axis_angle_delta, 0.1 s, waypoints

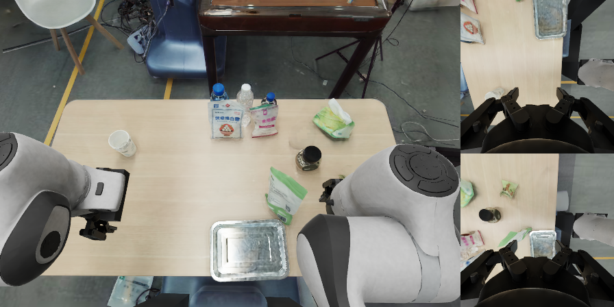R 326 -249 310, -3 -2 -100, -100 -2 3, 85. L 338 243 317, 1 -1 -100, -100 0 -1, 85. Camera 235 -34 895, 40 2 -92, 3 -100 -1

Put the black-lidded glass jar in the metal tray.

right position: 3.0 -0.9 -1.0
